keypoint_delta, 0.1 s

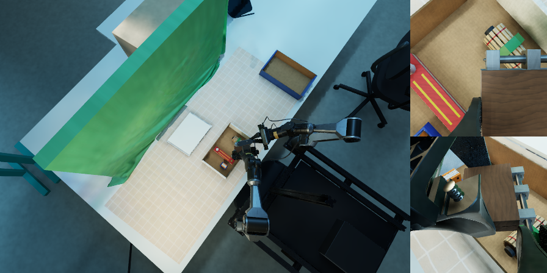R 266 1082 206, -82 54 -18, -20 2 98, 11. L 215 1093 153, -4 90 42, 98 -4 19, 78. Camera 1218, 0 98 21, 100 0 0

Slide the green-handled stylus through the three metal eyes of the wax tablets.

R495500501498502513503502491 L506499502459500494539496511
